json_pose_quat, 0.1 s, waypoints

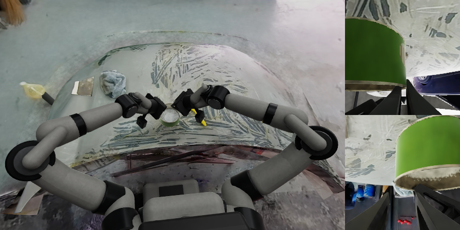R 480 -30 1103, 40 51 -76, -78 63 1, 32. L 486 27 1082, 41 -49 -77, 77 64 0, 5. Base. Camera 97 38 1797, 43 -7 -90, -10 -99 3
{"right": {"position": [0.480, -0.030, 1.103], "rotation": [0.307, -0.404, 0.848, 0.154], "gripper": 0.032}, "left": {"position": [0.486, 0.027, 1.082], "rotation": [0.308, 0.397, 0.853, -0.143], "gripper": 0.005}, "base": [0.000, 0.000, 0.000]}

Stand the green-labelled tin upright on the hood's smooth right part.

{"right": {"position": [0.488, -0.034, 1.092], "rotation": [0.304, -0.399, 0.853, 0.146]}, "left": {"position": [0.486, 0.027, 1.081], "rotation": [0.307, 0.397, 0.853, -0.142], "gripper": 0.000}, "base": [-0.001, 0.000, 0.000]}
